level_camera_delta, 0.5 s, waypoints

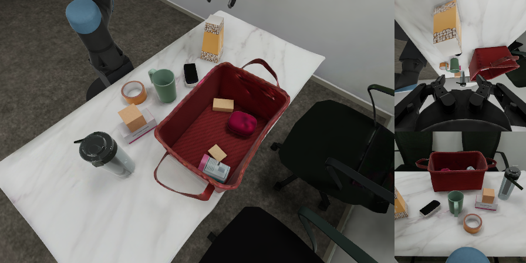R 75 351 688, -41 65 -64, 80 -8 -59, 82. Camera 603, -1 89 45, 100 1 0

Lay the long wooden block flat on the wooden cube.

R500527402533550472501
